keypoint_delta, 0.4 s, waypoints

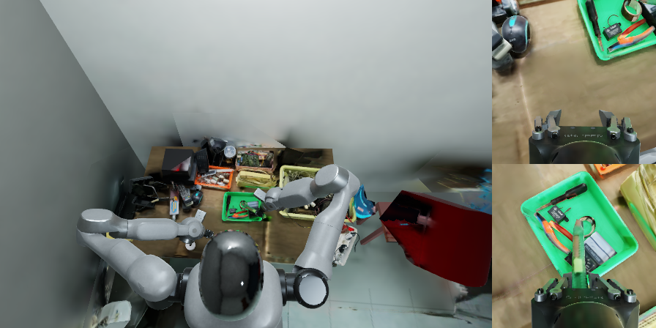R 85 1396 514, -22 97 14, 56 0 83, 26. L -186 1393 405, 9 97 25, 93 1 -36, 63. Camera 1475, 1 86 50, 100 -2 0

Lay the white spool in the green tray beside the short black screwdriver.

R470517589508500491476500477 L417506457500499473529499509
